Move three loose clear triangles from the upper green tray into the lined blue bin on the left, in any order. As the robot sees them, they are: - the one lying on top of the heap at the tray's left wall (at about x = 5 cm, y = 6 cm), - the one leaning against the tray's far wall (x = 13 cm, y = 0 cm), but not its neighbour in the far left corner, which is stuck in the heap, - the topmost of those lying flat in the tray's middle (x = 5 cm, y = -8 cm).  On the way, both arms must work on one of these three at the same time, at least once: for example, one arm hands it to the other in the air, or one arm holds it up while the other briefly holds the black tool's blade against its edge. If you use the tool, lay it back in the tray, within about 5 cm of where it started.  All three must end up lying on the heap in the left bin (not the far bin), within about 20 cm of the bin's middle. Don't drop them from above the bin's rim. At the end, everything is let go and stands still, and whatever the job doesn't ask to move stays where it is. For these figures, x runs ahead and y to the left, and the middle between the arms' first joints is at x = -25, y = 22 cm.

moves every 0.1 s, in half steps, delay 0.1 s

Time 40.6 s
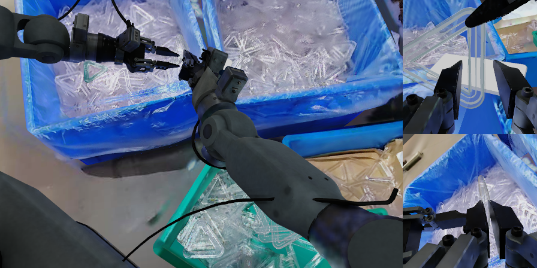C568 R489667372470534589585553508006e552590242 L486673372594534504502505400029e338605350

L501502503502500501471
L498502503500500500482
L499502502500500500485
L499502502500500500485
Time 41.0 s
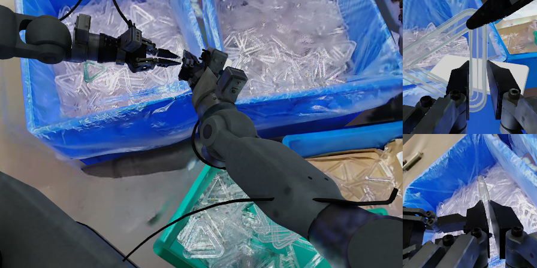C568 R489667372470535589585553508007e552590242 L487674372594534504503506400016e339604350

L499502502500500500485
hold
hold
hold
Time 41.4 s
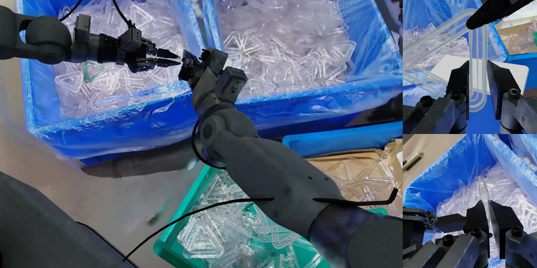C568 R489667372470534589585553508006e552590242 L487674372594534504503506400016e339604350

hold
R500500500500500500523
R500500500500500500523
R500500500500500500518
R500500500500500500506
hold
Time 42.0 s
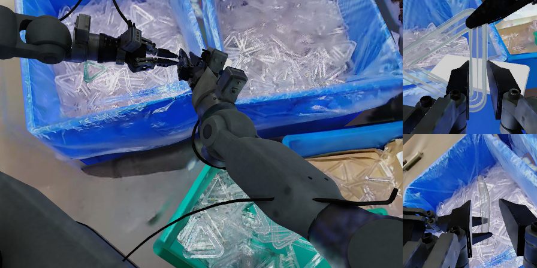C568 R489667372470534589585553508027e552590241 L487674372594534505503506400016e340604350

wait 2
R508490475 L490510524
R515480451 L482520550
R518476439 L466524564500498507490
R514478438 L457522560500498512490
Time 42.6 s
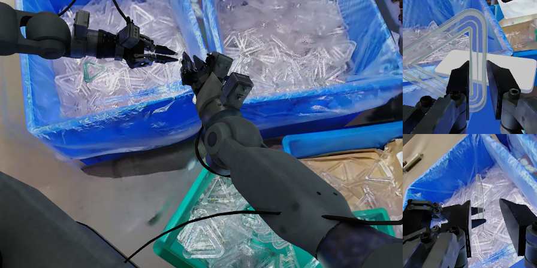C568 R492664366471534589585553508028e553589234 L484677377594535503501506400016e339605350

R514476438 L451510555501498514490
R512478437 L443508548500498516490
R514476438 L443502545500498516490
R514476438 L442506547501498517490
